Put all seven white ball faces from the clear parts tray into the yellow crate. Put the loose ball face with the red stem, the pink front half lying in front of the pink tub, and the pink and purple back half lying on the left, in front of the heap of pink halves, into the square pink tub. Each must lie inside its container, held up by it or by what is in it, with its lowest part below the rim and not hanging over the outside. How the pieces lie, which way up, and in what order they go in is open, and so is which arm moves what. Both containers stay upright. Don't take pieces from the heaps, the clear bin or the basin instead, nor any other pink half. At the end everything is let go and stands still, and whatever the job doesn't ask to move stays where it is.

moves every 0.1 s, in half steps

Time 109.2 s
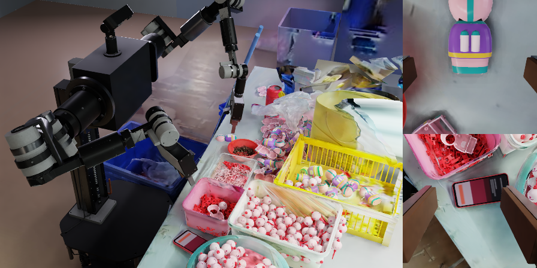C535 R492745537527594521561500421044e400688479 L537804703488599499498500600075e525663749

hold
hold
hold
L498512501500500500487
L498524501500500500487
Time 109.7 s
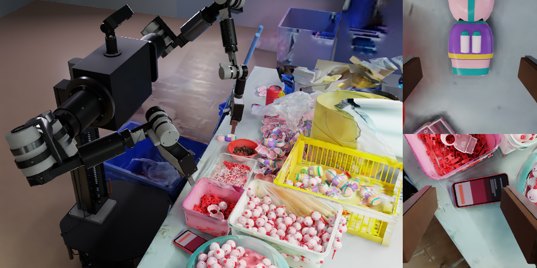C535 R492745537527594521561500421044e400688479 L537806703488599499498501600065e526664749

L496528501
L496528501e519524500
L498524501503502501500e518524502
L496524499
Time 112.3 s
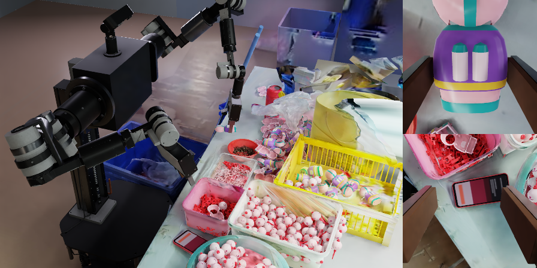C535 R492745537527594521561500421044e400688479 L534804700487599501499499600048e527664750

L499472496
L499480496
L499494498
hold
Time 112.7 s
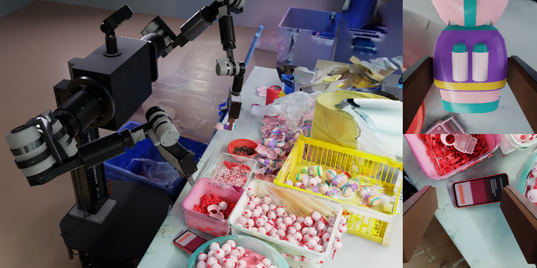C535 R492745537527594521561500421044e400688479 L534800700488599500499499600048e525662751

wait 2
L502498495e499500498
L508494480499498496490e497500492
L512490462498496490490e495500485
L516484443497496486490e492500477
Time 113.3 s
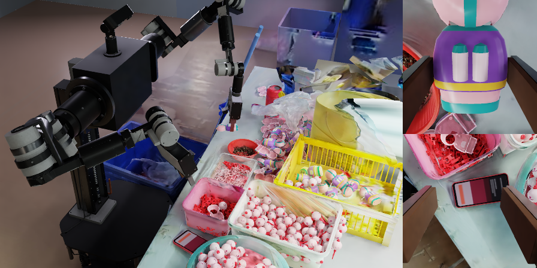C535 R492745537527594521561500421044e400688479 L536798694493600499496501600048e524662749

L516480426495494485490e489502470
L512474411494492483490e487504464
L509468395491492482490e485504459
L503462384487490481490e483506457
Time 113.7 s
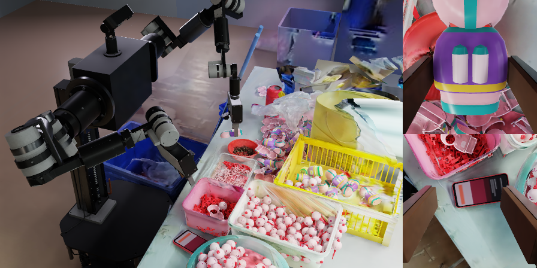C535 R492745537527594521561500421044e400688479 L539792672507599493490508599048e521663741

L492456377483488483490e483506457
L482452373481488483490e480508456
L473450372480488486490e480510456
L465448374477488489490e481510458
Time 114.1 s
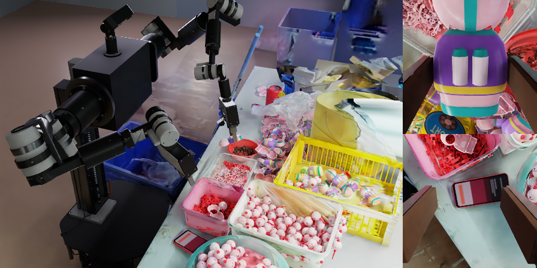C535 R492745537527594521561500421044e400688479 L535780644520596479481525595048e517665731

L459446379476488492490e479510461
L454448389475488496490e480510463
L452452402476490498490e482510468
L456456418480490499490e485510471
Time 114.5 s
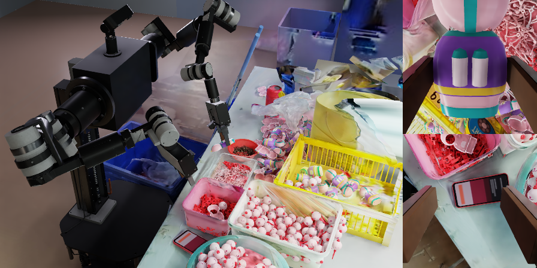C535 R492745537527594521561500421044e400688479 L525769620526589464473543586048e513667724

L462464435483492500490e487508477
L470474453487496500490e490506484
L482486474494498502490e494504489
L493496492e499502496
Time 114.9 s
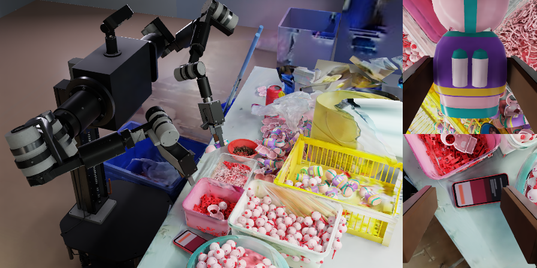C535 R492745537527594521561500421044e400688479 L520764612527587458470549582048e512668720

hold
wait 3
L498504490497498503490e502508495
L492514467493492509490e515532484
L485528442486484520490e528566473
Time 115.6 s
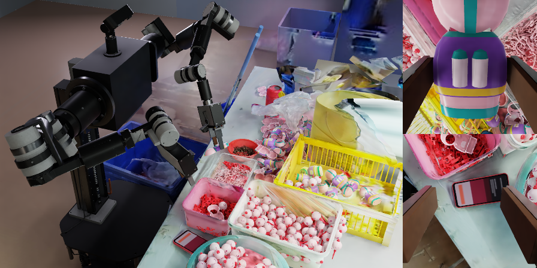C535 R492745537527594521561500421044e400688479 L519766606524586455463551578048e514674718

L480542420482478532490e538596465
L481554411480472539490e536620459
L483564412480464544490e530634459
L491574421483460547490e520644461
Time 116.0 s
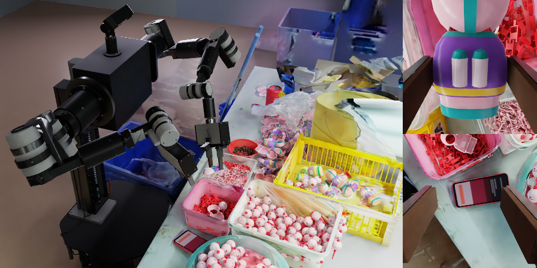C535 R492745537527594521561500421044e400688479 L516778587510583446431545556048e521700710

L495582432485460548490e507644468
L498586448490460544490e497632474
L500582464495464538490e488612479
L501566478496472529490e487584488
